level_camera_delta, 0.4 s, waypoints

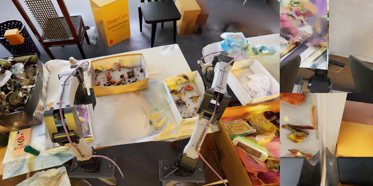R 381 820 550, -9 98 15, 96 5 28, 4. L -310 794 420, -9 100 -2, 94 9 32, 87. Camera 934, -1 83 55, 100 1 0

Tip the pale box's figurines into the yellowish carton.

R466456526517501505496 L500500500
